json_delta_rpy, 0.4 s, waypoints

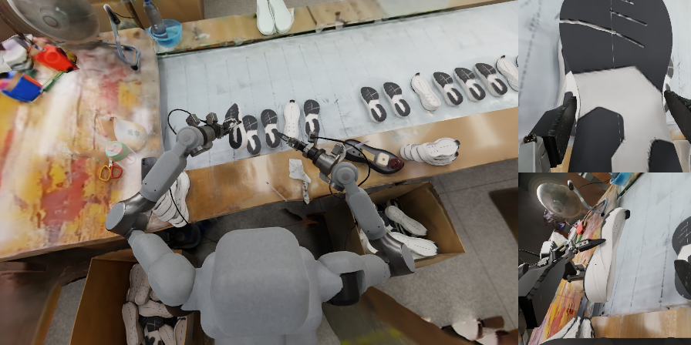R 543 -126 252, 69 69 -22, 24 -51 -82, 91. L 644 73 178, 54 -51 -67, 17 -72 68, 71. Camera 44 -2 1119, 37 -2 -93, -6 -100 0

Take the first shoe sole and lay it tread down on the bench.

{"right": {"position": {"x": 6.8, "y": 29.6, "z": 10.0}, "rotation": {"roll": 19.7, "pitch": 7.7, "yaw": 8.1}, "grip": 0.90}, "left": {"position": {"x": -31.8, "y": -28.1, "z": 60.0}, "rotation": {"roll": -22.1, "pitch": -4.6, "yaw": -5.3}, "grip": 0.52}}
